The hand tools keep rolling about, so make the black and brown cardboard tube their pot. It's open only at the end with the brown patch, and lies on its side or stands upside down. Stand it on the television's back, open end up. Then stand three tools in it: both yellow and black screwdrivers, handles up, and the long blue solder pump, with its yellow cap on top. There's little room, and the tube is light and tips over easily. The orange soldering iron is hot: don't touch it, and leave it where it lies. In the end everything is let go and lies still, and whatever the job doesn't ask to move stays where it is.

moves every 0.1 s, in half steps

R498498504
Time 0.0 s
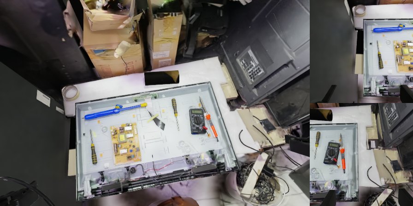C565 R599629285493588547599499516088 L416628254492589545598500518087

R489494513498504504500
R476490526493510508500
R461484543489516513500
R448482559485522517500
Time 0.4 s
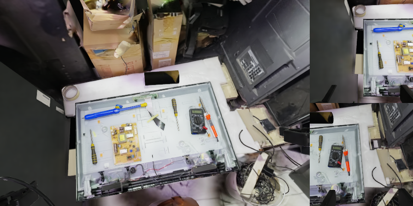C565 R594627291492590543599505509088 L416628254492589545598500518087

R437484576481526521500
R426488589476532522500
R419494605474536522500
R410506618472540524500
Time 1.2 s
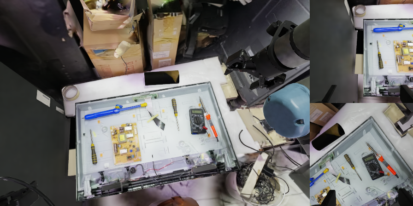C565 R562632333479596516585526454088 L416628254492589545598500518087

R402590652458554521500
R406608648458556521500
R412622642457554517500
R419638635455554517500
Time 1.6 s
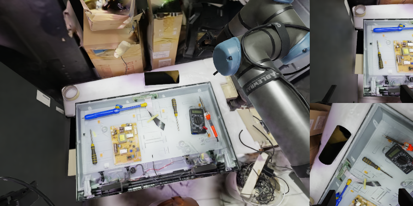C565 R545652359469595499561519423088 L416628254492589545598500518087

R428648623455552513500
R437656610457550511500
R446656595459546509500
R454652581461544507500
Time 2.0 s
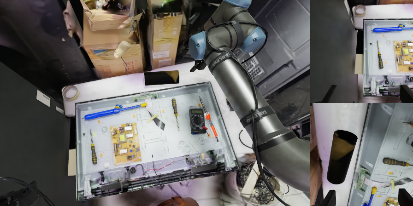C565 R535675377461591487536502407088 L416628254492589545598500518087

R464646566462542505500
R470634554466536504500
R477616541472530504500
R484598529478524503500
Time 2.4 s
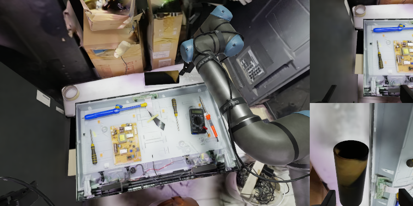C565 R528702388454586477512480403088 L416628254492589545598500518087

R489572519482518503500
R493544512490510501500
R498520506496504502500
R502506502
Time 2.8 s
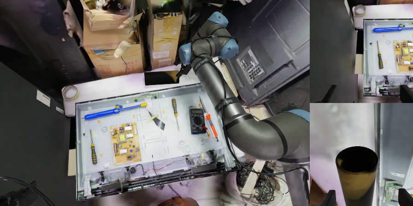C565 R527709390451584475506474404088 L416628254492589545598500518087

hold
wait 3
R496514500
R494526498
R490534497
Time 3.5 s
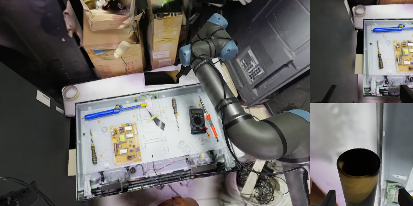C565 R527712390451584475506474404088 L416628254492589545598500518087

R490532495
R492520497
R494518498
R492518497
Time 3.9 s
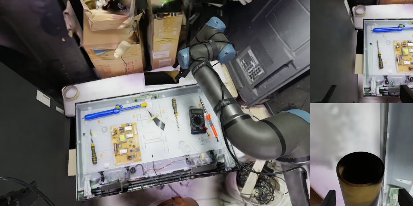C565 R526716390451584475506474403088 L416628254492589545598500518087

R492524497
R492522497
R492520497
R492518497
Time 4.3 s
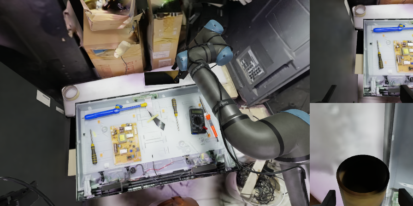C565 R525719390451584475506474403088 L416628254492589545598500518087

R494516498
R496514498
R494512498
R494512498
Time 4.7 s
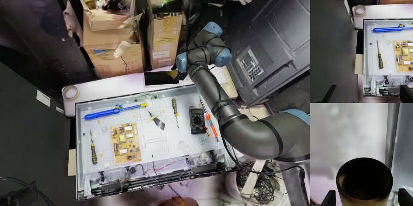C565 R524721389451584475506474404088 L416628254492589545598500518087

R494512498
R496510498
R496510498
R496510498
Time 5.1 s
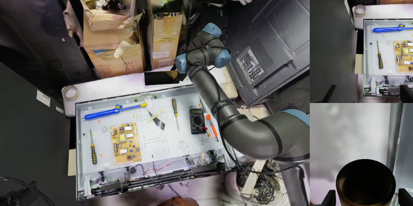C565 R524723389451584475506474403088 L416628254492589545598500518087

R496510498
R496508498
R496506500
R496508498
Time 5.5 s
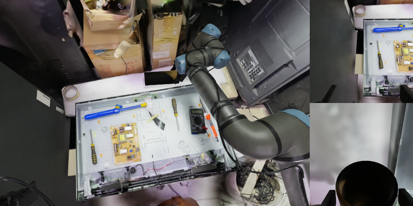C565 R524724389451584475506474404088 L416628254492589545598500518087

R496508498
R494506498
R494504500
R496504500
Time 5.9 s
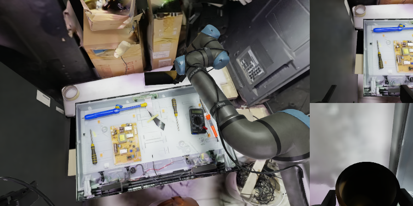C565 R523725389451584475506474404088 L416628254492589545598500518087

R496506500
R496504500
R496506500
R496504500
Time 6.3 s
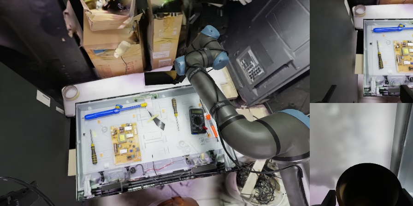C565 R523726389451584475506474404088 L416628254492589545598500518087

R498504498
hold
hold
hold
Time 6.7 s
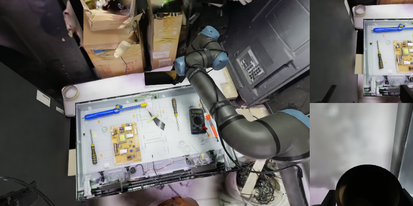C565 R523727389451584475506474404088 L416628254492589545598500518087

hold
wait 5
R500496500500502500460
R500498500500502500460
R500498500500500500460
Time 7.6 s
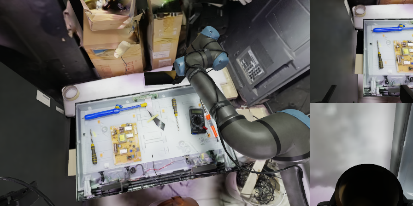C565 R523726389451584475505474404073 L416628254492589545598500518087

R500500502500500500460
R500500500500500500460
R500504500498500500460
R500492500
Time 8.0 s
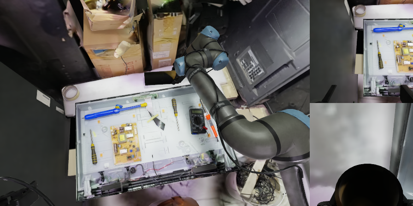C565 R523726389451583475505474404073 L416628254492589545598500518087

R500478502
R500472500
R500466500
R500462502
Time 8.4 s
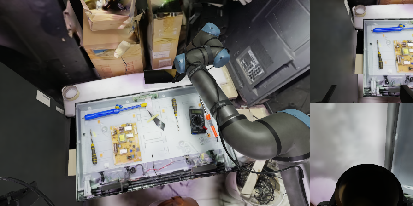C565 R523721389451583474505473404073 L416628254492589545598500518087

R500464502
R500464502
R500464502
R500464502
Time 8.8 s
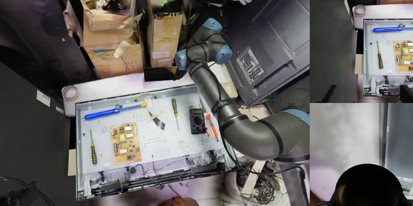C565 R523715389451583474505473404073 L416628254492589545598500518087

R500464502
R500464498504498500490
R498464496506496500490
R499468488508492499490
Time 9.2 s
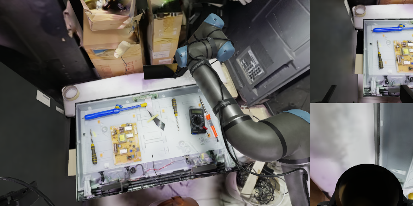C565 R522709388451584475507475403073 L416628254492589545598500518087

R497472484510490497490
R495478478514486497490
R493480478516484497490
R494484476518482497490
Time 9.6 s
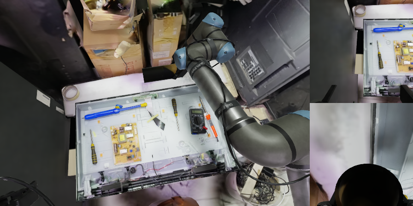C565 R522705385455587478515483403073 L416628254492589545598500518087

R496486474518482497490
R496486472518482497490
R494486474518482497490
R494486474518482497490
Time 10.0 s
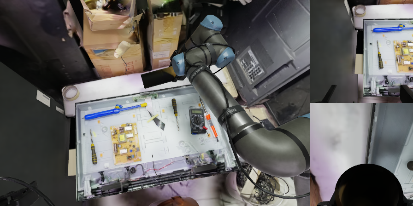C565 R520703380459590484526494404073 L416628254492589545598500518087

R494486474520482497490
R494486472520482497490
R494486472520482495490
R494486474518482495490
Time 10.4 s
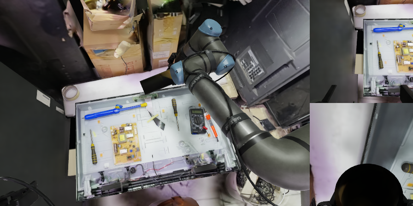C565 R519701374462592490537505407073 L416628254492589545598500518087

R494486474518482495490
R494486474518482497490
R494488472518482497490
R494486474518480497490
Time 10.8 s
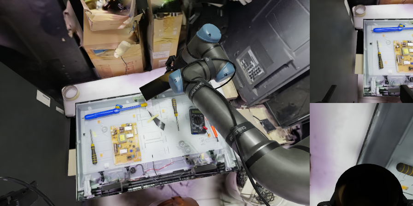C565 R518698369465593497547515413073 L416628254492589545598500518087

R494486474518480497490
R494486474518482497490
R494486474518482497490
R494486474520482495490
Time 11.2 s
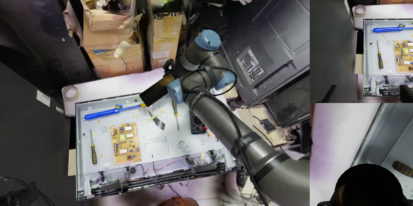C565 R517696365466594503557523421073 L416628254492589545598500518087

R494486474520482495490
R494486472520482497490
R494486474518482497490
R494486474518482497490
